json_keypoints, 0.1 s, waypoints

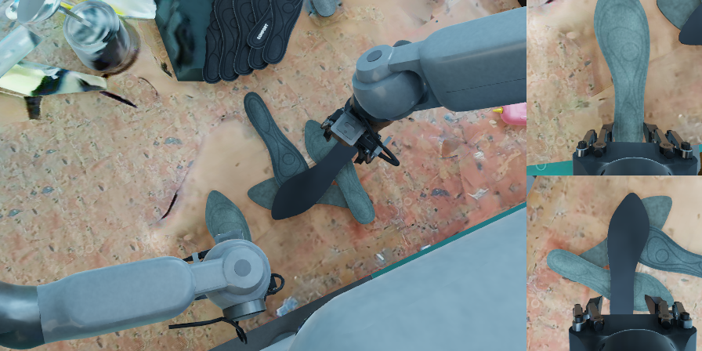R 332 -235 71, -1 8 -100, 90 44 2, 63. L 167 28 45, -3 -2 -100, -14 -99 3, 42. Camera 122 25 1130, 21 -10 -97, -42 -91 0
{"right": {"points": [333.3, -244.6, 190.7, 294.3, -253.5, 70.2, 368.9, -217.0, 72.0]}, "left": {"points": [170.6, 30.4, 164.9, 163.2, -3.2, 45.7, 171.7, 58.5, 44.1]}}

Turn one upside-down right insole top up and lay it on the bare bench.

{"right": {"points": [333.3, -244.5, 190.9, 293.7, -253.5, 70.3, 369.6, -216.6, 72.2]}, "left": {"points": [167.9, 29.4, 140.3, 161.1, 6.2, 20.9, 166.7, 47.5, 19.9]}}
